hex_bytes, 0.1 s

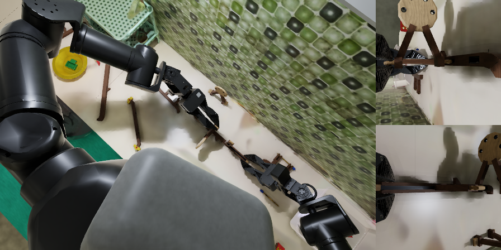R 235 838 -13, -53 71 47, 67 1 74, 16. L 104 735 110, 66 46 -60, 67 0 74, 6. Camera 851, 0 99 15, 100 0 0

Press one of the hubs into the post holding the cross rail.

800800800800800800FFF8008008007FB8027F2FFF
